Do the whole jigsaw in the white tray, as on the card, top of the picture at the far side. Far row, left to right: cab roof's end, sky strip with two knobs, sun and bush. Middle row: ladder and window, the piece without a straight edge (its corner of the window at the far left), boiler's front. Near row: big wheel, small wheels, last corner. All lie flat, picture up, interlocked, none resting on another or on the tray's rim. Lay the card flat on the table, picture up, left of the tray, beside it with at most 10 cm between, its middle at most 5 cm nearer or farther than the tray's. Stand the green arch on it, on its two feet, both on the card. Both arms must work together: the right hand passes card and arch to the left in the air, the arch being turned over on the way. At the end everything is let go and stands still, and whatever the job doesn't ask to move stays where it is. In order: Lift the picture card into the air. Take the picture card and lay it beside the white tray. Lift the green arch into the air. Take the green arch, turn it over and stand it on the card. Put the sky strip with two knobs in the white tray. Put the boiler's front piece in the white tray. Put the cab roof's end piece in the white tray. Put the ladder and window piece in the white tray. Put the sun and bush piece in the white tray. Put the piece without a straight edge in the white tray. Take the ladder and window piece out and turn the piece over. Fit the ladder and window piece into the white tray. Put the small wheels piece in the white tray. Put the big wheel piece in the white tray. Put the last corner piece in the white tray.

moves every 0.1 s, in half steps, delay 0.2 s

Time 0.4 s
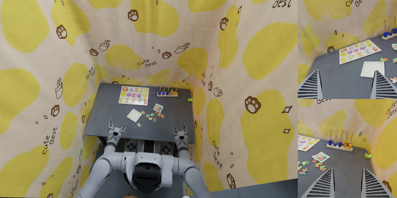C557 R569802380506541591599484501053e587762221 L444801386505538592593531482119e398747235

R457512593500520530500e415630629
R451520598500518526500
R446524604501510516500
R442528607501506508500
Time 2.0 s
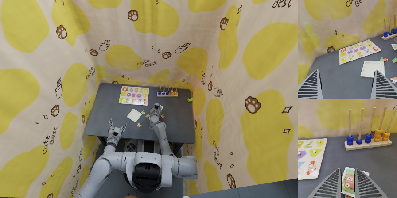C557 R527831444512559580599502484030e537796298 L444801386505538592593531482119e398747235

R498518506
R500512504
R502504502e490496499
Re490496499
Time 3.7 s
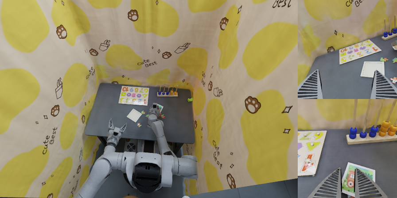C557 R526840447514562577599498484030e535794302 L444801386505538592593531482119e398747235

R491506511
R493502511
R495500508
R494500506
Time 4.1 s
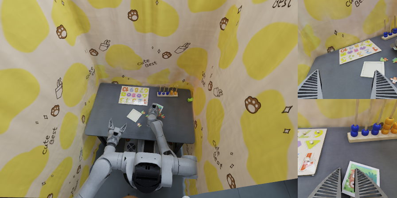C557 R525843448514562577599498484030e534794303 L444801386505538592593531482119e398747235

R496500504
R496500502
R496500502500500500495
R496500502500500500495
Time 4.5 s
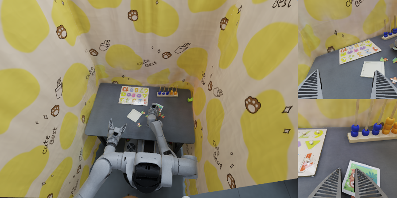C557 R524844449514561578599498484030e535794303 L444801386505538592593531482119e398747235

R494500500500500500495
R494500500500500500495
R494500500500498500495
R494500500500498500495
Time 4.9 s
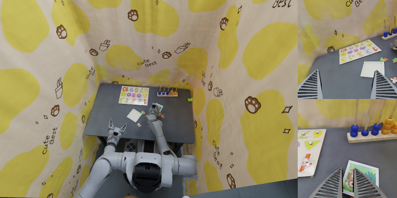C557 R525844449515561578599498483023e534794303 L444801386505538592593531482119e398747235

R494500500500498500495
R494500500500498500495
R494500500500498500495
R496500500500500500495
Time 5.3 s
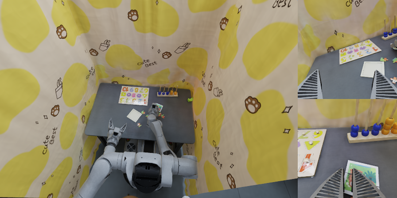C557 R525844449514561578599498483018e534794303 L444801386505538592593531482119e398747235

R496500500500500500495
R496500500500500500495
R498500500500500500495
R500500500498500500495
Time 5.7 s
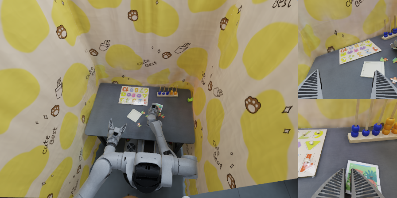C557 R524844449514561578599498484011e534794303 L444801386505538592593531482119e398747235

R500500500500500500495
R498500500500500500495
R498500500500500500507
hold
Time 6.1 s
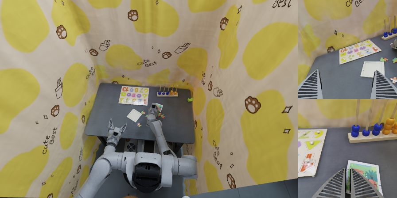C557 R524844449514561578599498484009e534794303 L444801386505538592593531482119e398747235

hold
hold
R498488500
R498478500502498502500
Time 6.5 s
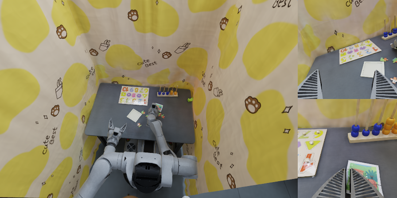C557 R524844449514561578599498483009e534794303 L444801386505538592593531482119e398747235

R498452502504496506500
R498436500507494510500
R496424500509494511500 L502500502500500500460
R492416499511492513500 L504502504500500500460
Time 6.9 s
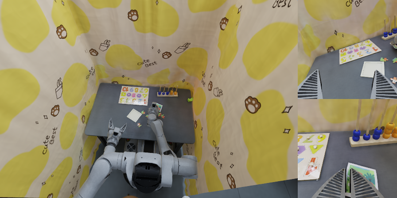C557 R523839449512561579599499485009e535794303 L444801386505538592593531482119e398747235

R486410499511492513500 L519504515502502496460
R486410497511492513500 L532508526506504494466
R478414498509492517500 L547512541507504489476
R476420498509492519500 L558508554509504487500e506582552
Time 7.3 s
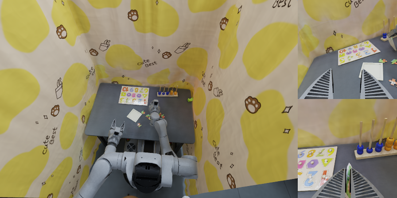C557 R520820449501555584599510492009e536795302 L447802387507538592594529481055e398751238

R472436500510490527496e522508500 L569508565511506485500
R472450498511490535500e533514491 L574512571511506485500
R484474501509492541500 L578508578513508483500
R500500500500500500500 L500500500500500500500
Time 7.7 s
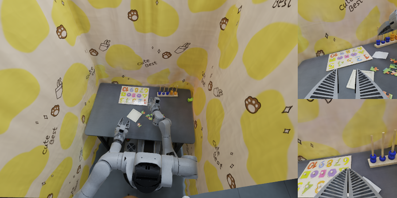C557 R513806449485548586596528501000e537795303 L461807396514533593596520479040e399764247

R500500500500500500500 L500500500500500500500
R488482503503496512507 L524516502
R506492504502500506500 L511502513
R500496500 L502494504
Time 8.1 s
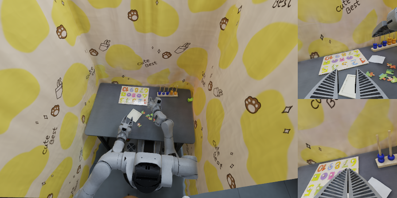C557 R510804449478545587592538504000e539796302 L466808401517531594596517477040e401771252

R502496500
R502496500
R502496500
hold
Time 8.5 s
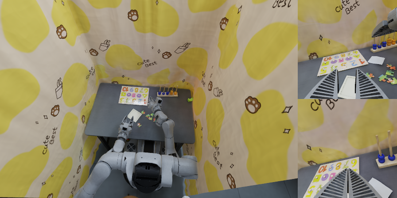C557 R511804449477544587592539504000e540796302 L467808402517530594596517477040e401772254

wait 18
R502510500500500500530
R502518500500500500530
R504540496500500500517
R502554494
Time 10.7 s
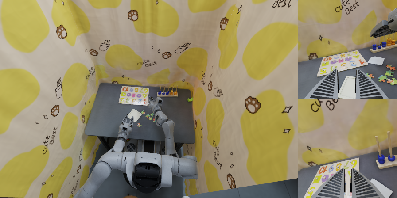C557 R511804449477543587592539504020e541797301 L467808402517530594596517477040e401772254

R505570492497490490500
R505574490497478480500
R509576491497460462500
R510572495496446448500
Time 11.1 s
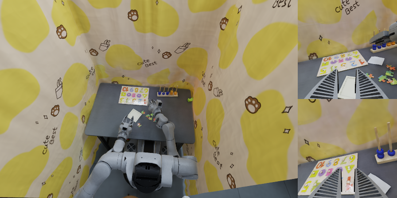C557 R511814448474544586593536509029e548799299 L467808402517530594596517477040e401772254

R522568502498448446500
R527562506498452450500
R527548508500472468500
R529530516501490484500
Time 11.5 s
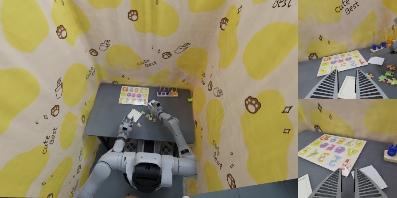C557 R510828445462555574592511539029e568798307 L467808402517530594596517477040e401772254

R509520507e521492508
R505514508
R502504506
hold
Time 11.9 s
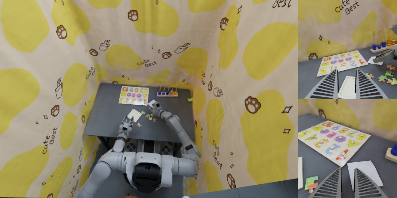C557 R513837446461561569586498551029e578794314 L467808402517530594596517477040e401772254

hold
hold
hold
hold
hold
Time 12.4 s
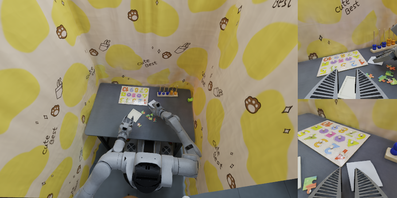C557 R513837446461561569586498551029e579794314 L467808402517530594596517477040e401772254

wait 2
R500504502
R498504504
R497504508
R495506512
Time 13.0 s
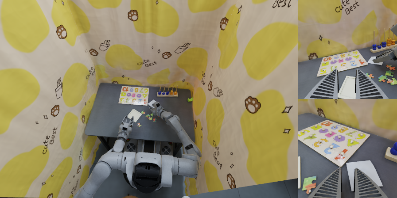C557 R513837446461561569586498551029e578794314 L467808402517530594596517477040e401772254

R495508514
R495506516
R497506514
R497506512
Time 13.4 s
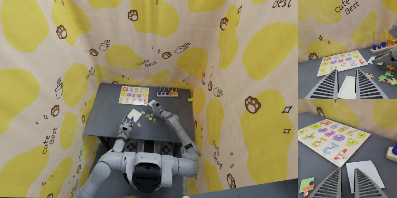C557 R512839448461562568586498551029e578794315 L467808402517530594596517477040e401772254

R497506508
R498504506
R500506504
R500506502
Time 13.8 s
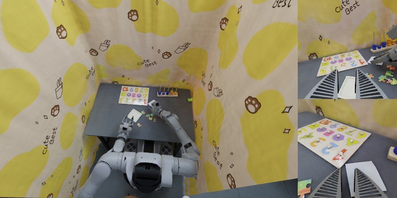C557 R512841450461562568586498551029e577793316 L467808402517530594596517477040e401772254

R500506502
R500508500
R500506500
R500506500
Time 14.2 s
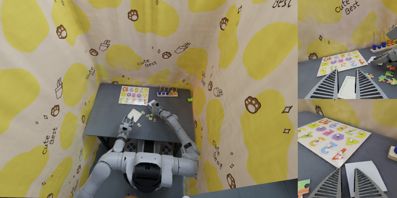C557 R512842450461561569586498551029e577793316 L467808402517530594596517477040e401772254

R500504498502500500495
R500502498502500500495
R500504496500500500495
R500502498500500500495
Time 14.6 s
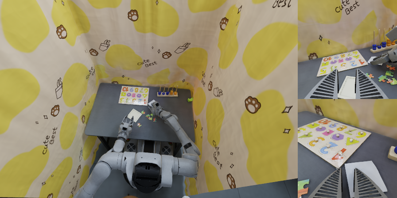C557 R511843451461561569586498551026e577794316 L467808402517530594596517477040e401772254

R500502498500500500495
R500502500500500500495
R500500500500500500495
R500500500500500500495
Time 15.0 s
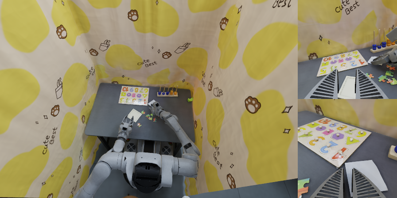C557 R512843450461561569586498551017e577794316 L467808402517530594596517477040e401772254

R500500500500500500495
R500500500500500500495
R500500500500500500495
R500500500500500500495
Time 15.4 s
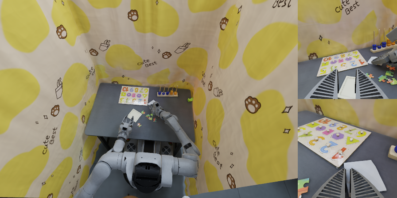C557 R512843450461561569586498551009e577794316 L467808402517530594596517477040e401772254

R500500500500500500495
R500500500500500500507
hold
hold
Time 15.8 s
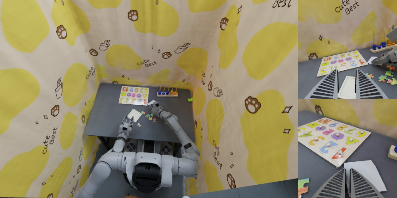C557 R512843450461561569586497551008e577794316 L467808402517530594596517477040e401772254

hold
hold
R500492500500500502500
R500484500500502504500
R500466500499506508500
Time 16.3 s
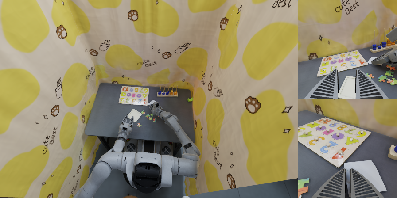C557 R511843450461561569586498551008e577794316 L467808402517530594596517477040e401772254

R498458496495508512500
R492444495495510518500
R487438493496512520500
R477432490496514522500 L500502502
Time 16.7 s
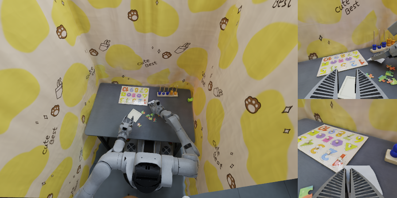C557 R512835451460559570588504547008e575794315 L467808402517530594596517477040e401772254

R471428490494514525500 L502502502
R465428487494514525500 L506504506502498498500
R463426487496514524500 L507504512504496496500
R457432485494512527500 L505502518506494496500
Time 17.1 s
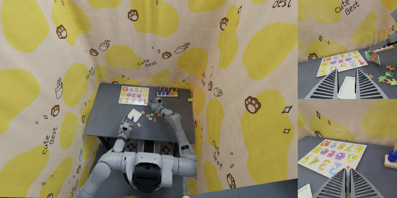C557 R509820450459554573591520537008e566796315 L468808402518529594596516477040e401773254

R457438487492512527500e442494502 L508502521506492496500
R453452486488510529500e450492506 L510502523506492496500
R461460491488508529500 L510502527508492495500
R459478491486506531500 L512502529508492493500
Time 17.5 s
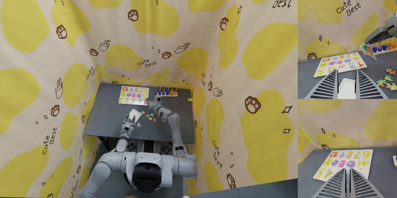C557 R501807448456550575589538527008e552795314 L471810405516526595597513481040e405778257

R455494487482506531500 L514502531508490493500
R455502485480506534500e475496494 L514502531508490493500
R453500486481504536500e491500493 L517502533510490493500
R471508492480508534500 L517502533510490493500
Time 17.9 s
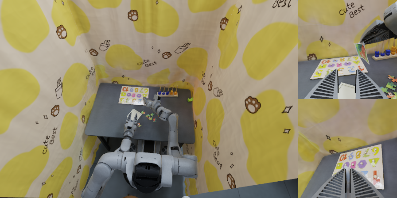C557 R495803447451547573581556518008e543793315 L474811409512522597599509486040e410783260

R471506494480508534500 L516502531507490491500
R467504492480506534500e493502490 L514502529507490491500
R471502492482506531500e505506490 L514502529508492493500
R486508495484506523500 L514502527508492495500
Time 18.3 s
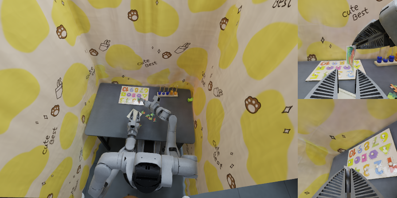C557 R486802444441542569562578505008e539792313 L479812415506516598600503493040e418791266

R486506495486504521500 L512502523508492495500
R490502497491504517500e512506493 L511502519506494496500
R494504496495502512500e523512492 L509500517504494496500
R502508500 L505498512
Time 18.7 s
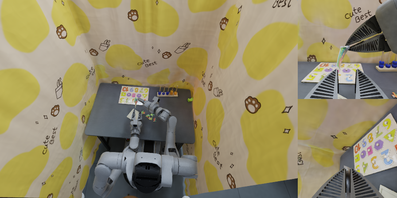C557 R482802443436538567548588495008e538793311 L482814420502512599600499498040e424795270

R502506500 L503498508
L502498504
Re514504501
Re514504501
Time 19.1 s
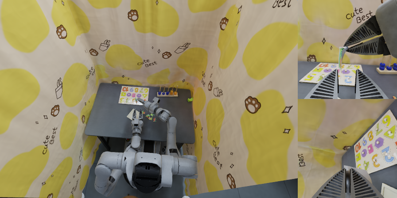C557 R482803443436537567544589493008e541794310 L483814422501511599600497500040e427796272

hold
hold
R498496500
hold
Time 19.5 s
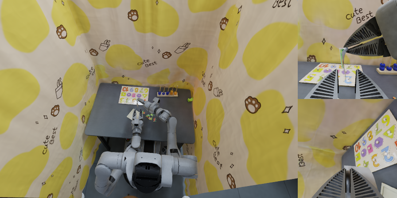C557 R482803443436537567544589493008e542795310 L483814422500510599600498500040e427796272

hold
hold
hold
hold
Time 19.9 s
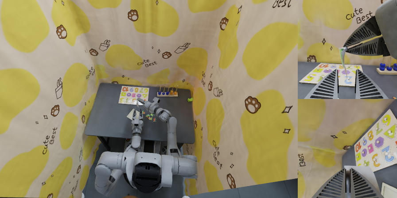C557 R482803443435537567544590493008e542795310 L483814422500510599600498500040e428796272

hold
hold
hold
hold
